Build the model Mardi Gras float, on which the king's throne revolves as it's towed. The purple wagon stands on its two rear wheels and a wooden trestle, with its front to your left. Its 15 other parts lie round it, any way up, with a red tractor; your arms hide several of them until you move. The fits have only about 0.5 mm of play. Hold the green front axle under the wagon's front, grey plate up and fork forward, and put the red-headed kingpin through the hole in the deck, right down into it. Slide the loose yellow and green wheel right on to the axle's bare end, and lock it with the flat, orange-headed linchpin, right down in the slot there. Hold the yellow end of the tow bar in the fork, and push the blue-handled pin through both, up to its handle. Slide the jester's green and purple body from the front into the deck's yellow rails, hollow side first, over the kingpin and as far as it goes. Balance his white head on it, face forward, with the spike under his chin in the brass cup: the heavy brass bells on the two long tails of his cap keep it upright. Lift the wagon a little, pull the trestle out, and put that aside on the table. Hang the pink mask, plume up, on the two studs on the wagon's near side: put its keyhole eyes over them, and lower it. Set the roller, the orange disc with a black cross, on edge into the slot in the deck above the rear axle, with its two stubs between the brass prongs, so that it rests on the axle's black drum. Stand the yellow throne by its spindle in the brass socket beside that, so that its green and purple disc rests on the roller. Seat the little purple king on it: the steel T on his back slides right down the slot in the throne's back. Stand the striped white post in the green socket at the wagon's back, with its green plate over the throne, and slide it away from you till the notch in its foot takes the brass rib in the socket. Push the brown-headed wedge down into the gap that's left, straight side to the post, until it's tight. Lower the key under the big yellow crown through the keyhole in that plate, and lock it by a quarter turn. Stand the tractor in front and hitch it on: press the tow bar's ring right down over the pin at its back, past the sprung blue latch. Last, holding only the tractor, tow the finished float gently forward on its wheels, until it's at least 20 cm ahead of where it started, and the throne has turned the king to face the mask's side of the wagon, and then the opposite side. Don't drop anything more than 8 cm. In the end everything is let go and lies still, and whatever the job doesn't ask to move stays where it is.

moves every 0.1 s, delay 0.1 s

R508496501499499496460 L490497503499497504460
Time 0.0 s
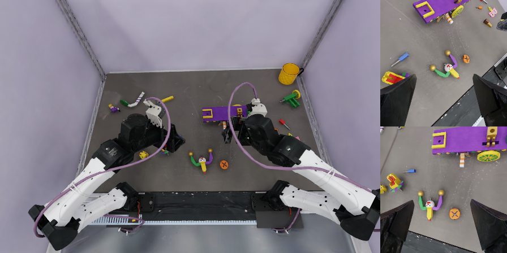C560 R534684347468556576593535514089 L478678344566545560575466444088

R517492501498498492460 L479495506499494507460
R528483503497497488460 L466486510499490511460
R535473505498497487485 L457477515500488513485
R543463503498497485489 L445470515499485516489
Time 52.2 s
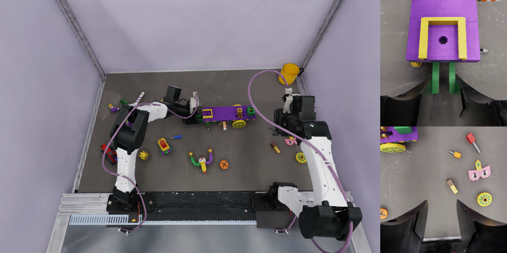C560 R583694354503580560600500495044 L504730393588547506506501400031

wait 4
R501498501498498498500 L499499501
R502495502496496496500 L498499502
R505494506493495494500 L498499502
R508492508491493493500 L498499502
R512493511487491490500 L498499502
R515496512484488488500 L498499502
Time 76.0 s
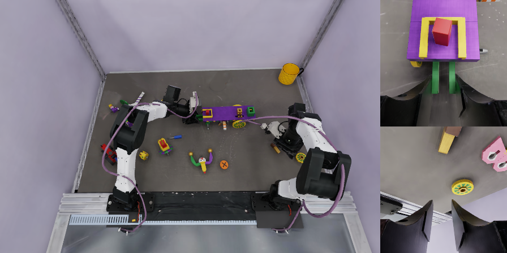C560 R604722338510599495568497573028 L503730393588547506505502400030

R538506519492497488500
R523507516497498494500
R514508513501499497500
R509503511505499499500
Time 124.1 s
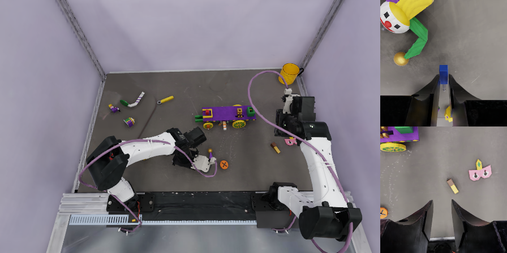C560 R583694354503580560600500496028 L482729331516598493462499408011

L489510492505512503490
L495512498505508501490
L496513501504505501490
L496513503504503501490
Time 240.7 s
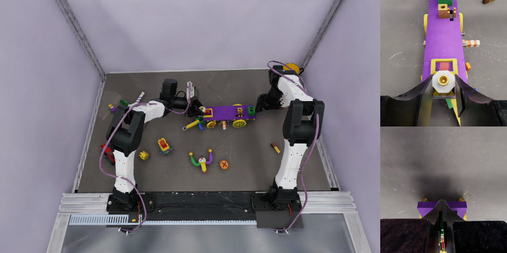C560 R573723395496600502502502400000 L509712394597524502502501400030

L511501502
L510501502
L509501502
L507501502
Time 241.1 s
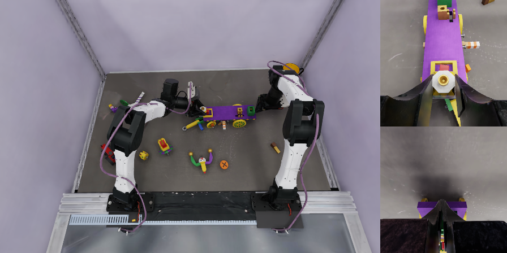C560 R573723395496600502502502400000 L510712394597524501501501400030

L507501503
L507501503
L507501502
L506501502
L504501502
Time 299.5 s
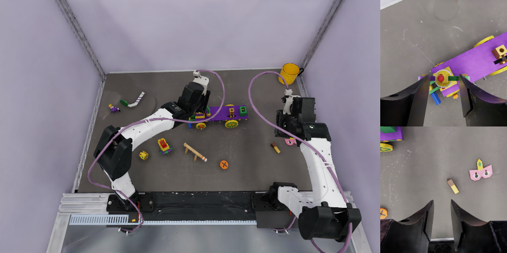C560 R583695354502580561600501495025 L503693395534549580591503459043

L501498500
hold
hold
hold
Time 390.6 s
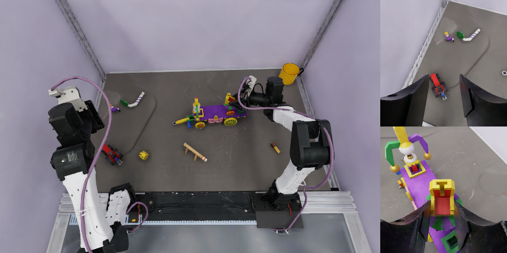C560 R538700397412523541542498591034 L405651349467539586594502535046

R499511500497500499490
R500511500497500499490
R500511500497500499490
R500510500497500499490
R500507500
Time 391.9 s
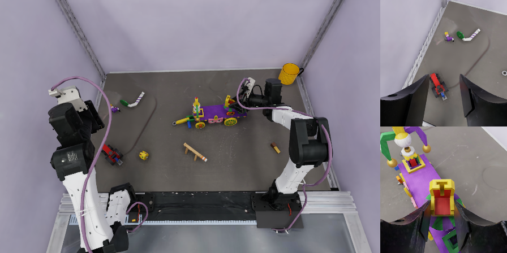C560 R538705397412526540542501591034 L405651349467539586594502535046

R500494500
R501496501
R501498502503500501490
R501502502503500501490
R500505501503500501490
R500508501
R500511501
R500513501501500501490
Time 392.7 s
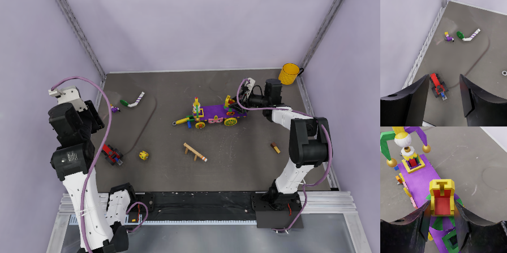C560 R538705397412526541542500591034 L405651349467539586594502535046

R500514500
R500512500
R500508500
R500507500
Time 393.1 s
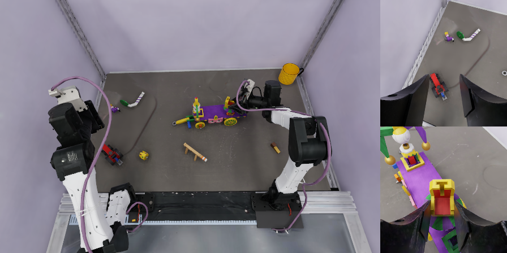C560 R538707397412526541542500591034 L405651349467539586594502535046

R500506500
R500506500
R500506500
R500506500
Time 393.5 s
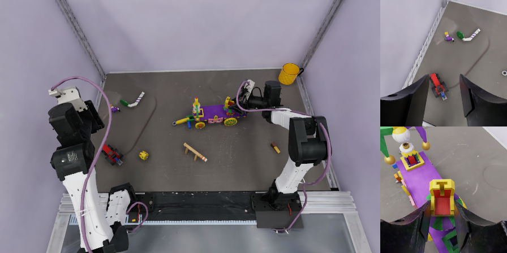C560 R538708397412525541542500591034 L405651349467539586594502535046

R500504500
hold
hold
hold
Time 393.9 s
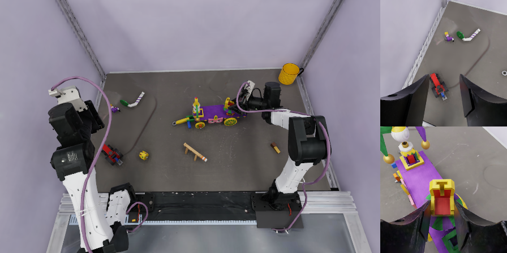C560 R538708397412524541542500591034 L405651349467539586594502535046

hold
hold
hold
hold
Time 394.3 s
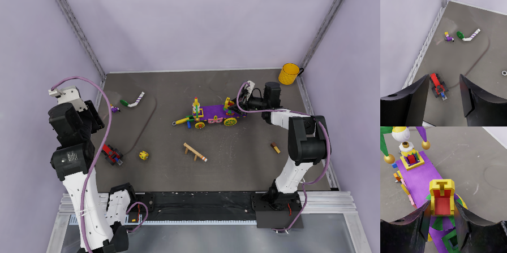C560 R538708397412524541542500591034 L405651349467539586594502535046

hold
R499501500
R497500499
R500500500
R503501502
R501501502
R499502503
R499503502
R501504502
R502504502
R502504502
R502504502
R502504502
R501504502
R501504501
R501503501
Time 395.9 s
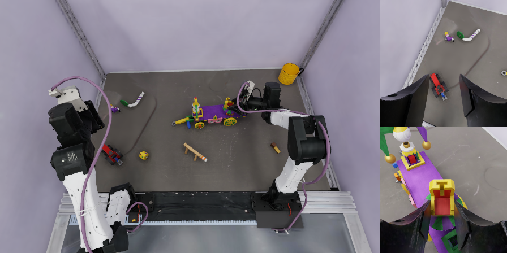C560 R538708397411523540541500591034 L405651349467539586594502535046

R502503501
R502503501
R501503501
R501503501
R501503501
R502503501
R499499500500500500515 L498500505501500501500
R497496499500499500515 L497500509
R497497499500499500514 L496501515502500501500
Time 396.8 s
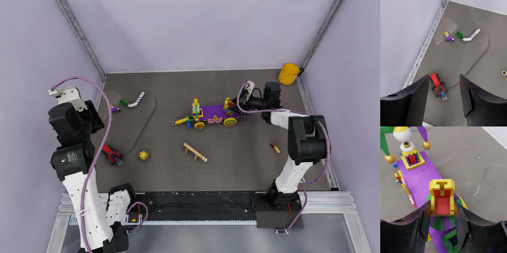C560 R538709398412524541542499591040 L405651349467539586594502535046

R496492496500497502500 L495503520
R495490495501497502500 L493506526502499500500
R495490495501496502500 L490509529502497499500
R495490494500496502500 L487512538501495497500
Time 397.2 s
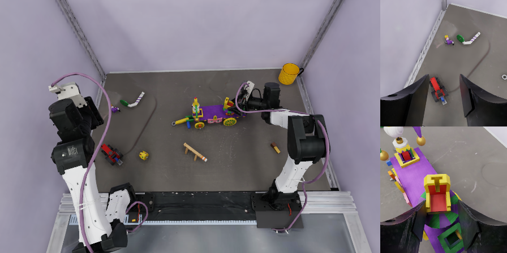C560 R539710398413525543544499590047 L404651353467538586594502535046

R495491493500496502500 L484513544500494496500
R499491492500496502500 L480518555498492494500
R502491491500496502500 L477522562496490493500
R506490488499496502500 L476523566496488493500
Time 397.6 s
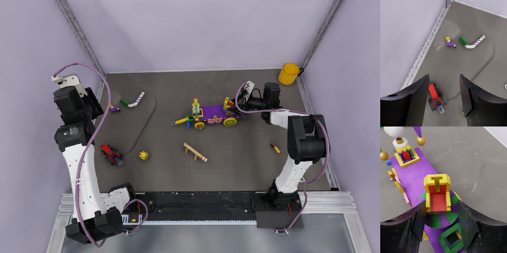C560 R539710398413525542544499590047 L398659367464545582591499541046

R507490486499496502500 L476522568497487493500
R512491483497497502500 L478526565497486494500
R514491482496497502500 L479526562498486495500
R516491479493499501500 L481533559499487497500
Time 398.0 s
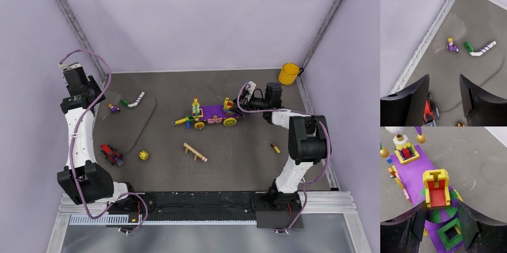C560 R541710398413526542544499590047 L390673388459559570586498552046

R516492477491501501500 L483541556499488498500
R514492474487505499500 L487550550500489499500
R513492472485508498500 L491553547501490500500
R511491472484511496500 L495555539503492500500
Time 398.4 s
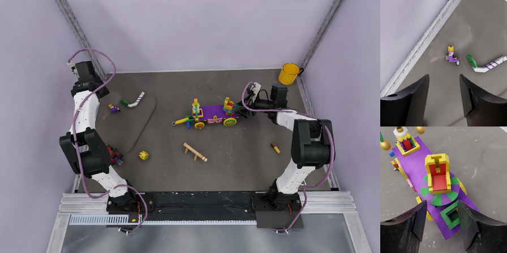C560 R546711394415530543546504588047 L385689402455565562580499560046

R512492471482513495500 L498558533503493501500
R514493468479517493500 L502556522503495501500
R515494464476520492500 L505556512501497501500
R517494458474523490500 L506546505500498501500
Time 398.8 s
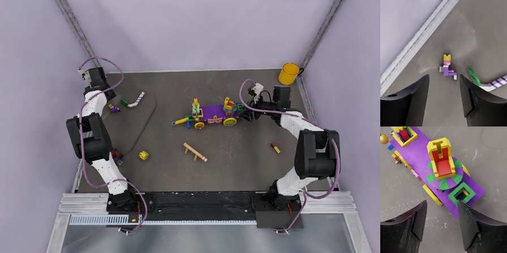C560 R550709388423543548557511581047 L383709412453567557576499564046

R518494453473526488500 L506534503500499501500
R519490452475527487500 L501522504
R521487452478529486500 L497516504500499501500
R520482460483527487500 L498512501
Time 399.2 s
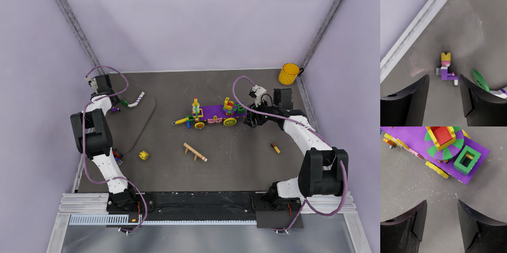C560 R556708377442563552575517564047 L384722413453569555576500565046

R517478467488525488500 L499509498
R514477474492522490500 L500503498
R511479478495520492500
R509480481497518494500 L501501498
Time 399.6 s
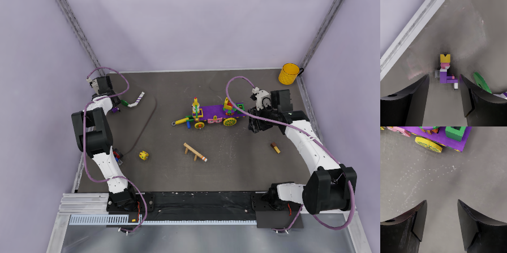C560 R561705366465578552589511544047 L384725414453569555576500565046

R507481484499516495500 L501501497
R505480487500514496500 L501501497
R503480489501512497500 L501502497
R500480493502509499500 L500501497
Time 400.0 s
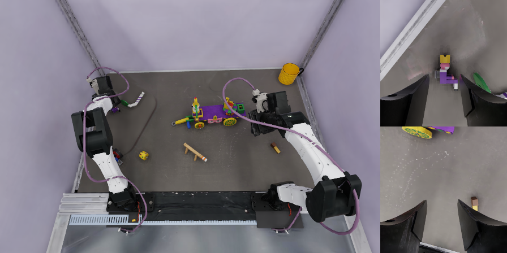C560 R563703360481584551595502532047 L384725414453569555576500565046

R497480495504507501500 L500499498
R496482498504505503500 L500498499
R495483500504504504500 L500498500
R495484501504503504500 L500497500
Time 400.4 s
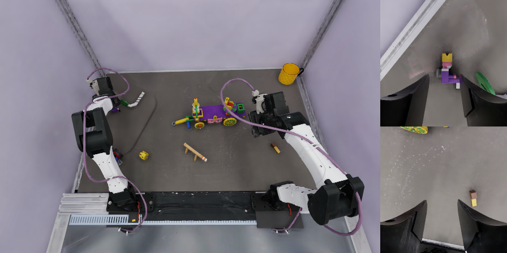C560 R564702358486585551596499528047 L384726413452569554576501566046

R495484502504503504500 L500497501
R494484502505502505500 L501497501
R495484502505502505500 L501497501
R495486502504502505500 L500497501
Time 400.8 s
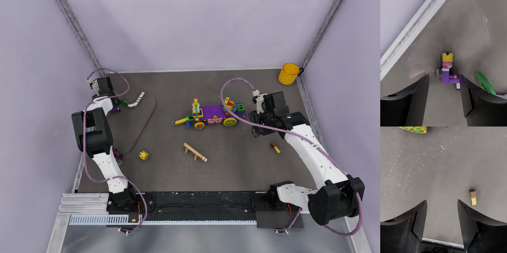C560 R564701358487585552596498527047 L384726413452569554575501566046

R495490502503501504500 L500497501
R496496501 L501497501
R498501500 L501497501
R498502499 L500497501
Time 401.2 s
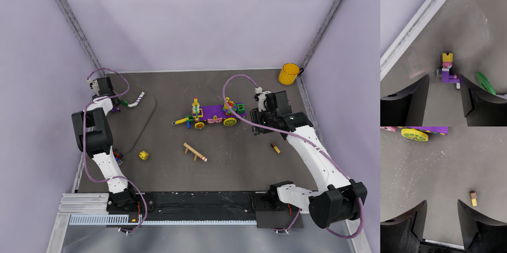C560 R563697359486582556597500524047 L384726413452569554575501566046

R499502499 L500497501
R499502500 L500497501
R499502500 L500498501
R500502500 L500498501
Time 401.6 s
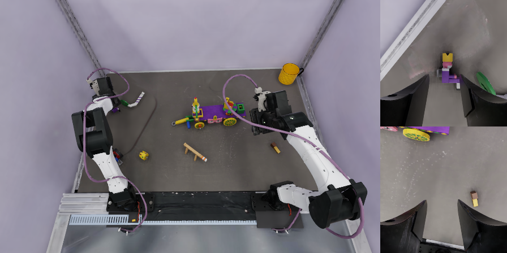C560 R563697359485582555597501525047 L384726413452569554575501566046

R500502500 L500498501
L500498501
R501502500 L500498501
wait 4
L501502504497500500500
L502504508495501500500
L499507511496501500500
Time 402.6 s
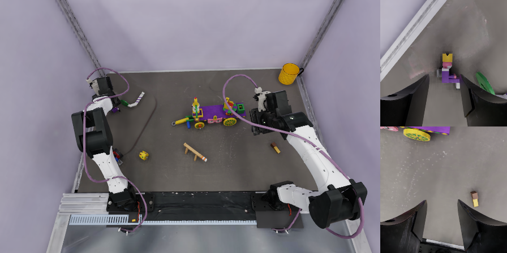C560 R563697359485582555597501525047 L383725413452568555575501566046

L496516511495501500500
L494531505493500499500
L493535503493500499500
L492533503493500499500
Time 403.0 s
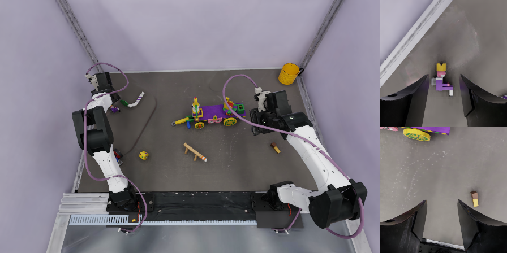C560 R563697359485582555597501525047 L383723418452567556576500565046

L491528504495501500500
L490525505496501500500
L490526503495500500500
L491523502496500500500
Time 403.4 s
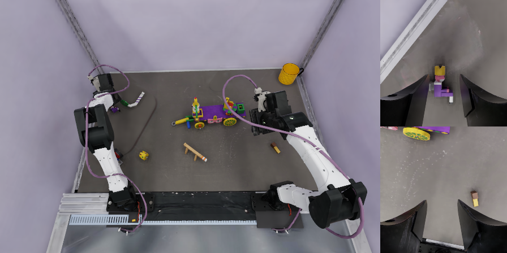C560 R563698359485582555597501525047 L382728419452569554576502565046

L492519501496500500500
L493516499497500500500
L493515499497500500500
L493515499497500500500
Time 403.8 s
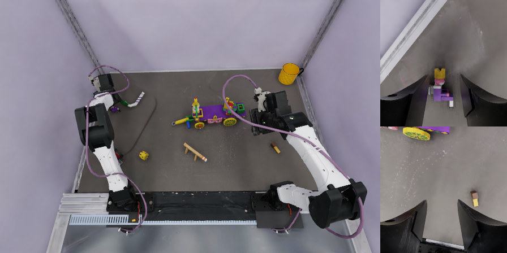C560 R563698359485582555597501525047 L382729420452569554576502565046

L493515499497500500500
L494514499497500499500
L497510499
L500503500
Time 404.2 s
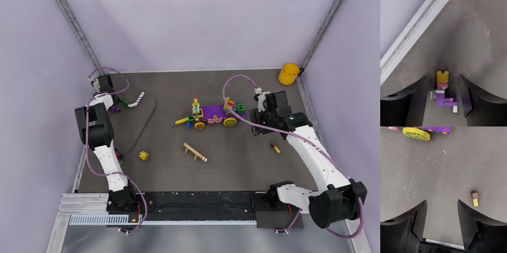C560 R563698359485582555597501525047 L380733420451570552575503566046

L502499501
L503498501
L502499500
L502499499
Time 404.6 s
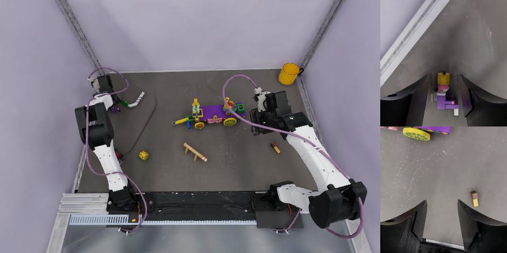C560 R563698359485582555597501525047 L379733420452571552575503566046

L502500499
hold
hold
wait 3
L501499499500500500460
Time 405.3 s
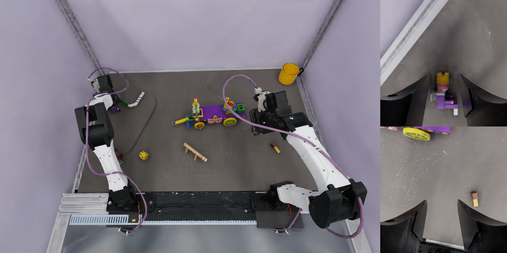C560 R563698359485582555597501525047 L380733420452571552576503565046

L501499499500500500460
L500499499500500500465
L500499499500500500483
L500499499500500500483
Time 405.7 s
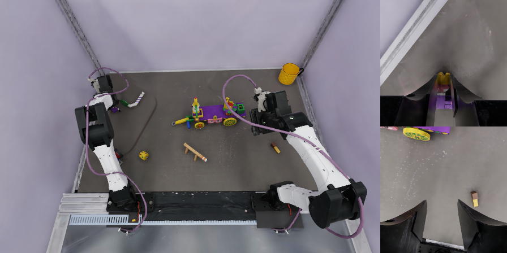C560 R563698359485582555597501525047 L380733420452571552576503565018

L501499498499500500483
L501496497
L501494496
L504491492499499500490
L507489488499498499490
L514489480499496498490
L519491473499494498490
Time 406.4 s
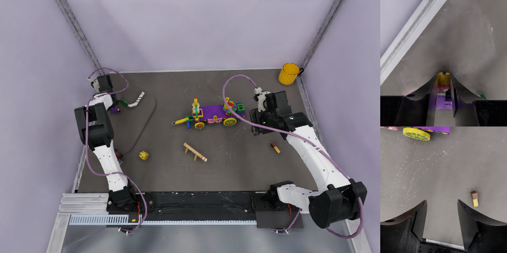C560 R563698359485582555597501525047 L380733418453572550576504565018

L530494462498491497490
L537496455497488497490
L546495445497484497490
L551493439497482498490
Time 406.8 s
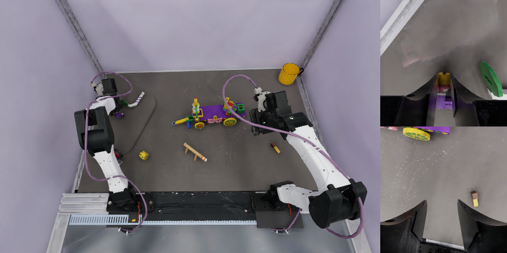C560 R563698359485582555597501525047 L390731407453576546572503569018

L554491437498479500490
L554490438499477502490
L555491447501476505490
L555492452503476508490
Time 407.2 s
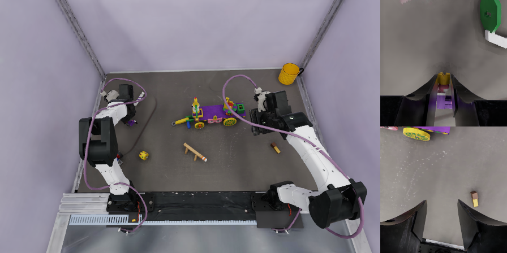C560 R563698359485582555597501525047 L409727392450577539563501578018

L554497471506480510490
L550500487509484511490
L534508502509489510490
L520517514507492508490
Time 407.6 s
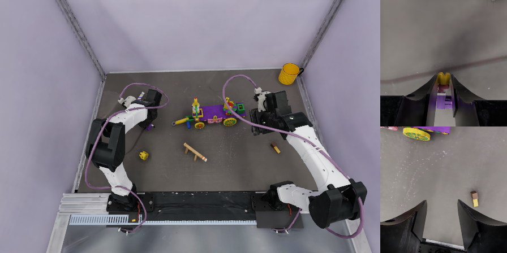C560 R563698359485582555597501525047 L431726385443573538554499584018

L503522507502494507490
L494521502500496506490
L493512501500497506490
L492506500501498506490
